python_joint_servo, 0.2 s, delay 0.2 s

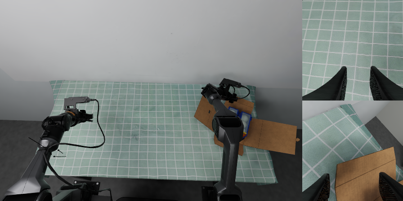R joints 1 139 -105 -61 61 74, 517 -454 64, 22 -77 -61, -67 -57 48, 59. L joints 9 76 -48 -1 33 2, 326 336 184, 58 12 -81, 11 -99 -6, 29. Camera -7 -4 911, 50 1 -87, 3 -100 0
right.servo_j([0.022, 2.428, -1.831, -1.063, 1.072, 1.285])
right.gripper.move(0.059)
left.servo_j([0.157, 1.324, -0.839, -0.009, 0.569, 0.027])
left.gripper.move(0.029)

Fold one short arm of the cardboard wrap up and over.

right.servo_j([0.007, 2.451, -1.850, -1.065, 1.064, 1.280])
right.gripper.move(0.058)
left.gripper.move(0.030)
